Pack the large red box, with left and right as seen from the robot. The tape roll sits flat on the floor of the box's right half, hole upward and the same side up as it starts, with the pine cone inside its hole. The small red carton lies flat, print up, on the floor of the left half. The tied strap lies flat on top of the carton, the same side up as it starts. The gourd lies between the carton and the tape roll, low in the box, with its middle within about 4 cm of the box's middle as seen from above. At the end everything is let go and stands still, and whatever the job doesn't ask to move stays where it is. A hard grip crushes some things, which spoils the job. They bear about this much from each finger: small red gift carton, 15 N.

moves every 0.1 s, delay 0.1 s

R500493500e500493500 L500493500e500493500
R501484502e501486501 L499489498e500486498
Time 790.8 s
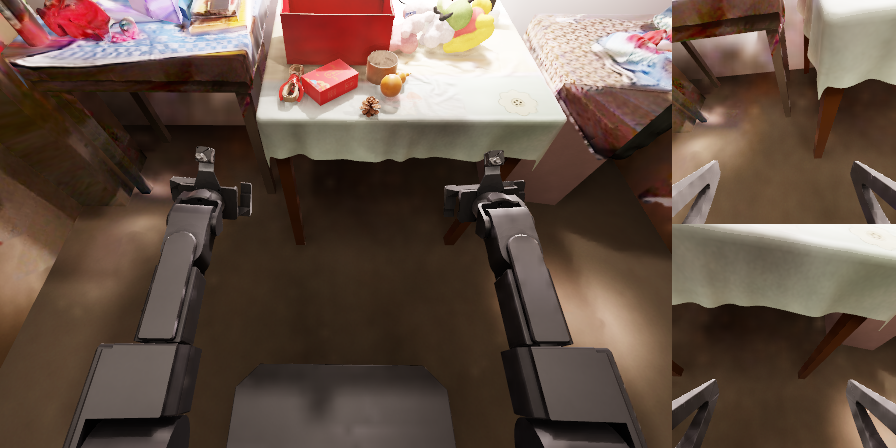C560 R573631350510553584599484498099e577607232 L437630351491552585599515501099e431608233

R501477502e501479501 L499482498e500479498
R501471501e500473501 L499475499e499473499
R501468501e500469500 L499471499e499469499
R501463501e501465501 L499467498e500465499
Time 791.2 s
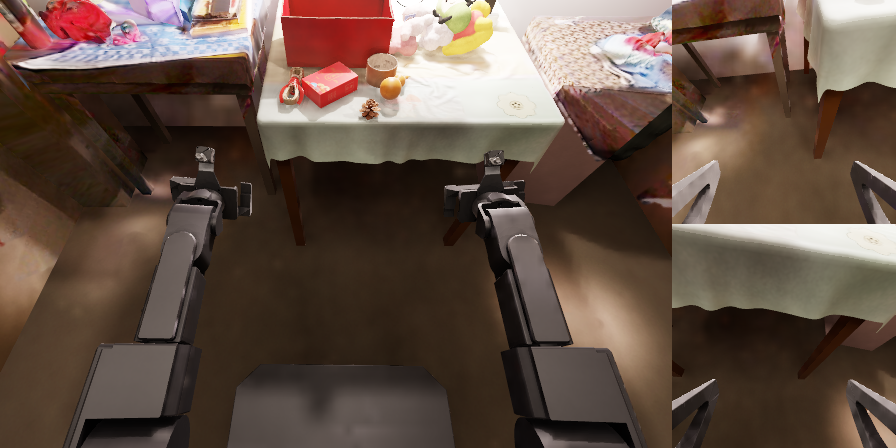C560 R576630349511553584599484498099e579607232 L439630351491552585599515501099e433608233

R501460502e500461501 L499463499e500462499
R500457502e499458501 L500460500e501458499
R501457502e499454500 L500460500e501454499
R501457502e499450500 L499461500e501450498
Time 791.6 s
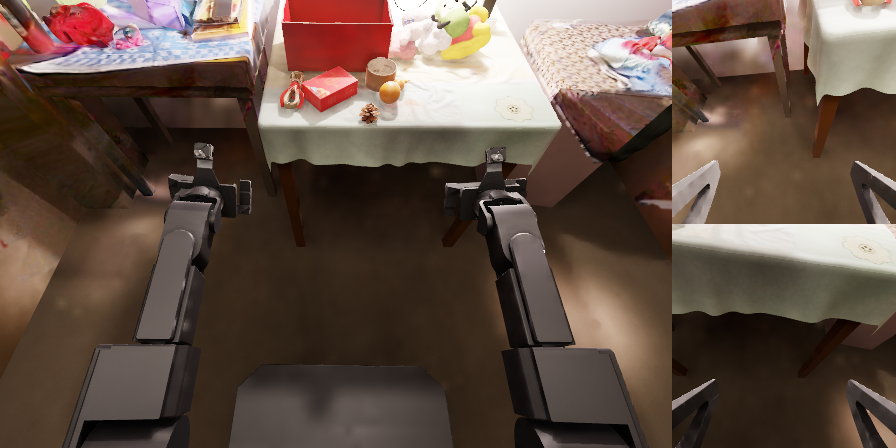C560 R575627349510554584599485498099e580606231 L439627350491553584599514501099e433607232

R502457502e499446500 L498460500e501446498
R501457502e497442500 L497459500e502442498
R501457503e496439499 L498458501e503439498
R500456503e495435499 L499458501e505435498
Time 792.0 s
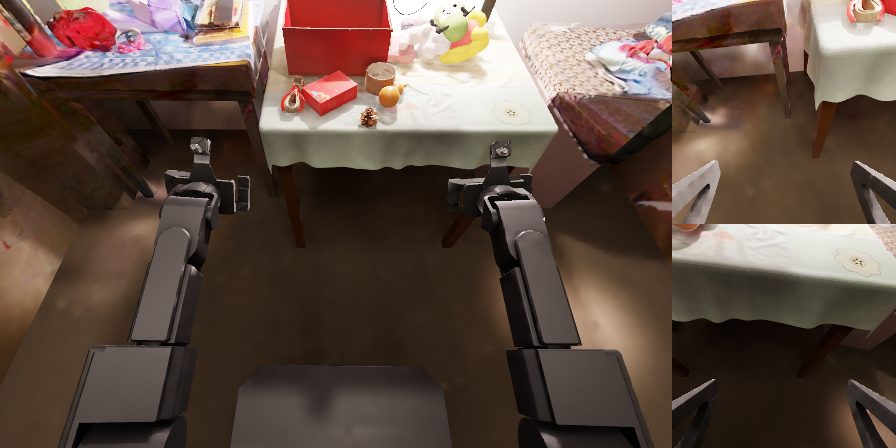C561 R577623341510554583599485498099e583606225 L441623342491554584599514502099e434606225

R501462504e494438499 L498465502e506438498
R501468504e492442499 L498471502e506441498
R501467504e492438499 L497470501e506438498
R501470503e492441499 L498473501e507441498
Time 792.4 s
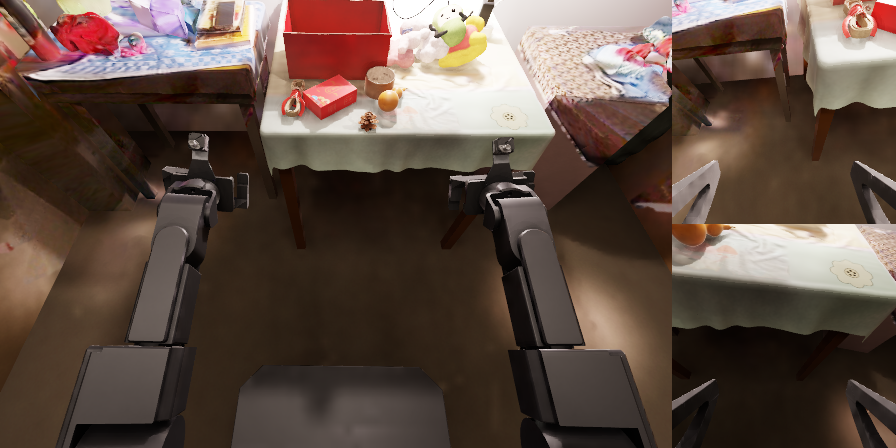C560 R575621348510554584599485498099e581605231 L439620349491553584599514502099e432605232

R501466503e492437499 L498469501e507437498
R501469503e492440499 L497472501e507440498
R501465503e492436499 L498468501e507436498
R501468503e492439499 L497471501e507439498
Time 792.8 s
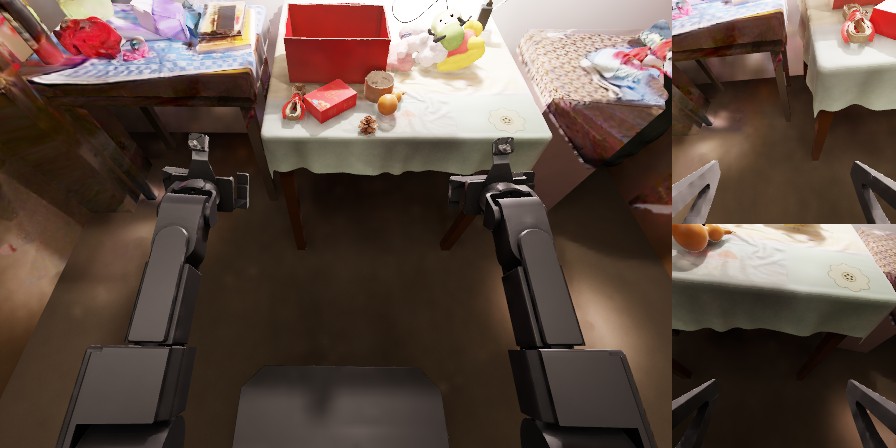C559 R574622350509554584599485498099e582606234 L439622350490553584599514502099e432607233

R501471504e492442499 L498474502e507442498
R501468503e492438499 L497470502e507437498
R501470503e492441499 L497473501e507441498
R501466503e492437499 L498468501e507437498
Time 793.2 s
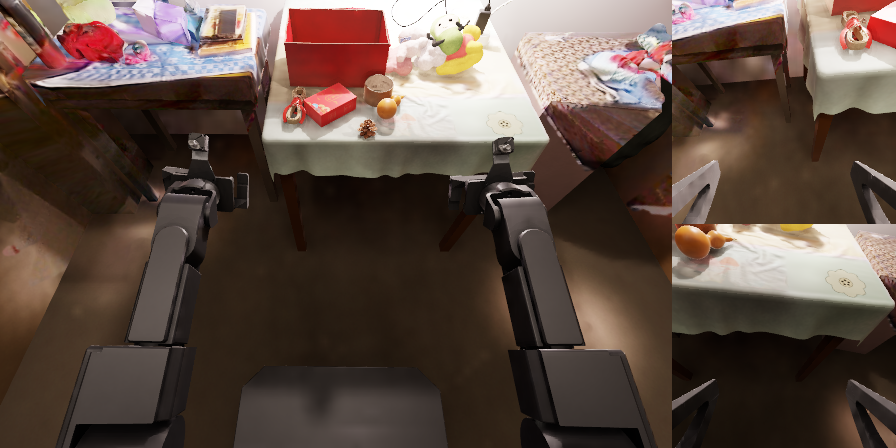C559 R575624348511554584599485497099e580608231 L440623350492553585599514500099e431608233

R501469503e492440499 L497471501e507440498
R501470503e492441499 L498473502e507441498
R501474503e492444499 L497476501e507444498
R501476503e492447499 L497479501e507447498
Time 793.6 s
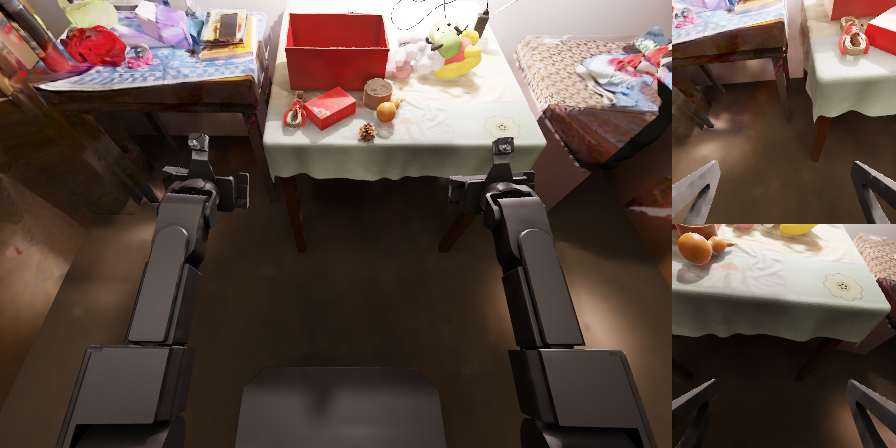C560 R575623349510554584599485498099e582607232 L440623350491553584599514501099e432608233

R501479502e492450499 L497482500e507450498
R501480502e492453499 L499484500e507453498
R502480502e493456499 L499484499e506455498
R501481501e494458499 L498484499e506458498
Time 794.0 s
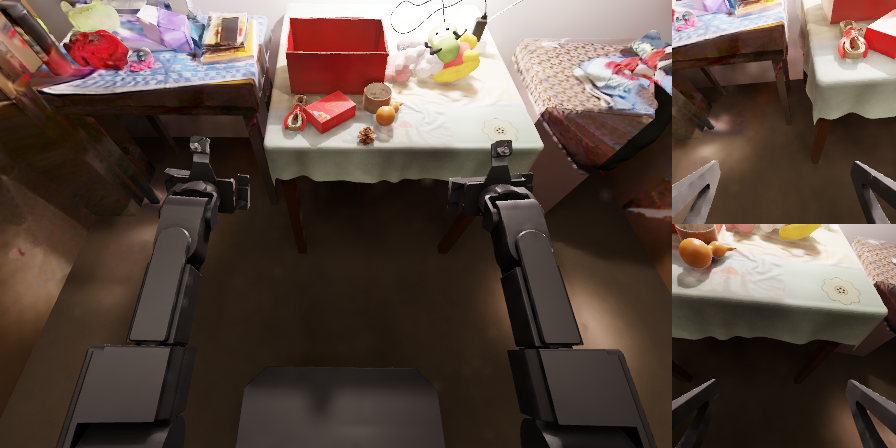C560 R577624347510553584599485498099e582606230 L441623349492552585599514501099e433606232

R500481501e494461499 L499484499e506461498
R499482501e494464499 L498484499e505464498
R498483501e494467499 L500484500e505467499
R499483500e495470499 L501483500e505470499
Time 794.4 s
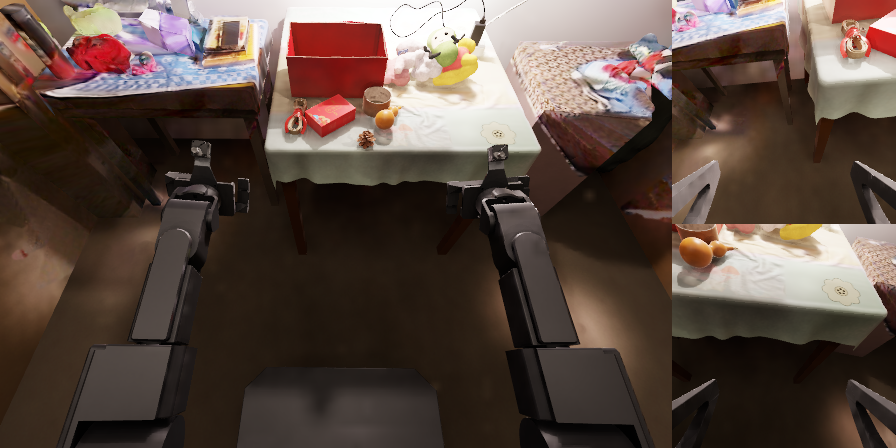C560 R573624346509553584599484499099e580603228 L436623345490552585599515502099e431604228

R501482500e497473499 L502484499e505473499
R502482500e498475499 L502483500e504476499
R501483500e498478499 L501483500e502478500
R500484500e499481499 L500484500e501481500
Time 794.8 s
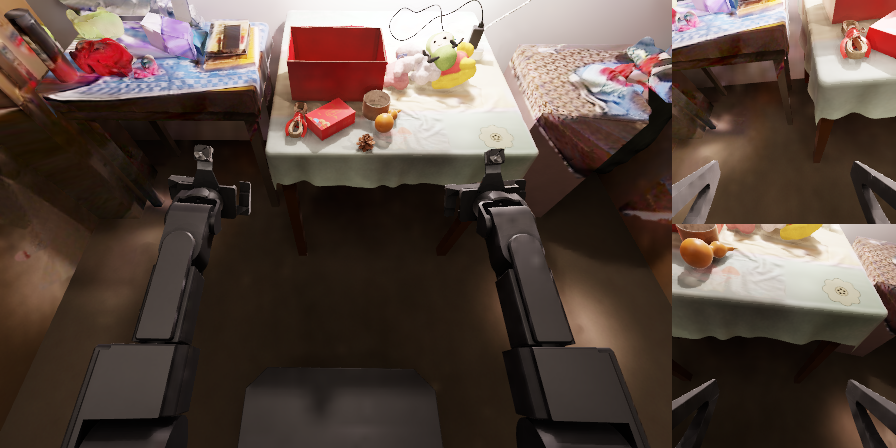C560 R577630351509553584599484499099e583608234 L440630351490553584599515502099e435608233

R500486500e499484499 L501486500e501484500
R500489500e499487499 L500489500e501487500
R500492500e499490499 L501492500e501490500
R500495500 L500495500
